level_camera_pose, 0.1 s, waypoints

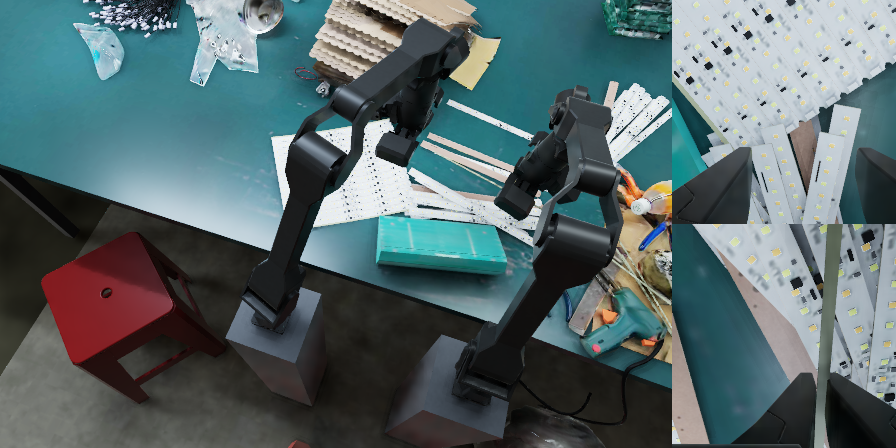R 349 813 484, -14 99 9, -57 -1 -82, 2. L 134 754 547, -3 100 -4, 44 5 89, 34. Camera 888, 0 89 45, 100 0 0
R587703371486599509443499418002 L534689387497600496544505589034

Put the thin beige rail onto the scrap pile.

R609702362492599507432500427000 L534688387498600496544505589035
